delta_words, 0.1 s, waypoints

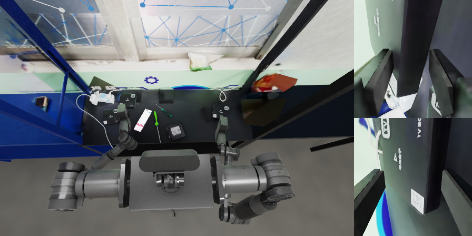R 309 1227 416, 16 56 81, -10 83 -55, 42. L -336 1194 483, -17 57 81, 10 82 -56, 26. Camera 1280, 1 95 33, 100 -1 0

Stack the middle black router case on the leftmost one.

R right 5 down 8 away 14 tipaway 0 close 1 L left 41 up 5 near 61 tipnear 1 ccw 17 tipright 1 close 12
